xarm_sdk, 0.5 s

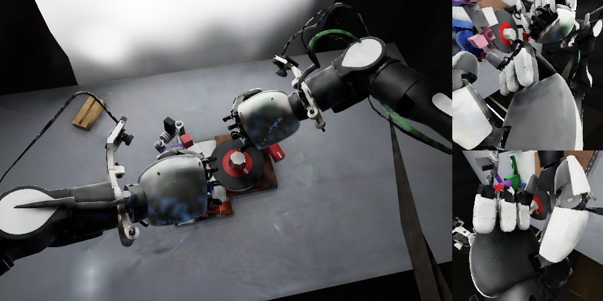R 531 -91 118, 14 -1 -99, 30 -95 5, 30, tips 43 102 69, 46 46 74, 27 74 5, 40 74 -9, 51 73 -27. L 404 76 156, 1 -1 -100, 1 -100 1, 14, tips 36 -93 68, 35 -52 68, 12 -75 5, 24 -77 -10, 38 -77 -26. Camera 224 18 640, 42 -7 -90, -16 -99 0
right.set_servo_cartesian([530.7, -91.0, 118.3, 177.0, -7.6, 18.1])
right.set_gripper_position(268)
right.move_thumb(42.8, 102.1, 69.2)
right.move_index(45.6, 46.0, 73.7)
right.move_middle(26.8, 74.3, 4.5)
right.move_ring(40.2, 74.3, -9.0)
right.move_little(51.4, 72.9, -27.0)
left.set_servo_cartesian([404.1, 75.7, 155.6, 179.2, -0.3, 0.8])
left.set_gripper_position(124)
left.move_thumb(35.7, -92.8, 67.5)
left.move_index(34.6, -52.1, 68.2)
left.move_middle(12.3, -74.6, 4.9)
left.move_ring(24.2, -76.5, -9.6)
left.move_little(38.1, -77.5, -25.8)

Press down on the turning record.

right.set_servo_cartesian([509.4, -126.5, 156.2, 182.8, -6.9, 4.6])
right.set_gripper_position(332)
right.move_thumb(42.8, 102.3, 69.2)
right.move_index(45.6, 46.3, 73.6)
left.set_servo_cartesian([404.1, 66.5, 162.5, 179.5, -0.1, 0.9])
left.set_gripper_position(171)
left.move_thumb(35.8, -92.1, 67.3)
left.move_index(34.5, -52.9, 67.9)
left.move_little(38.0, -77.5, -25.9)
